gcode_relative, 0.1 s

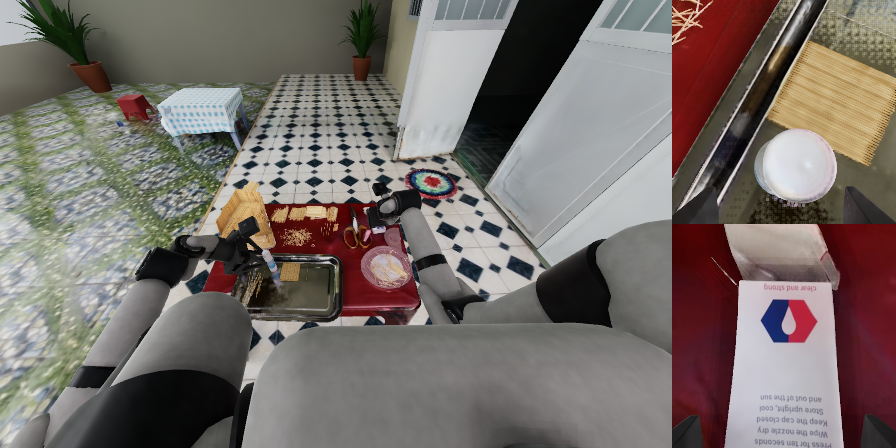R 606 -96 32, 56 12 -82, 20 -98 0, 54. L 413 269 80, 29 -61 -74, -91 -42 -1, 44. Base. Camera 65 61 580, 69 -1 -72, -1 -100 0

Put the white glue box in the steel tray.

T1 G91 G1 X3.0 Y0.2 Z-0.9 A0.1 B-0.1 C0.0 S55.5
T2 G91 G1 X-3.1 Y-0.8 Z2.4 A-0.7 B1.1 C-0.1 S44.6
